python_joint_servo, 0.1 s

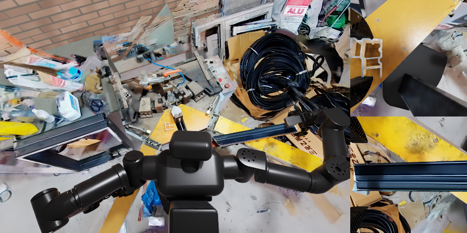R joints -65 -107 79 -84 5 -30 68, 255 -667 173, 2 -8 -100, 99 16 0, 101. L joints 132 48 40 -130 -9 -12 -4, -88 347 32, 13 -35 -93, -94 -35 0, 62. Camera -26 49 1241, 31 1 -95, -1 -100 -1
right.servo_j([-1.131, -1.867, 1.376, -1.464, 0.081, -0.518, 1.181])
right.gripper.move(0.101)
left.servo_j([2.302, 0.833, 0.706, -2.270, -0.164, -0.203, -0.065])
left.gripper.move(0.062)

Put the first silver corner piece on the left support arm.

right.gripper.move(0.100)
left.servo_j([2.279, 0.858, 0.680, -2.255, -0.166, -0.181, -0.052])
left.gripper.move(0.080)
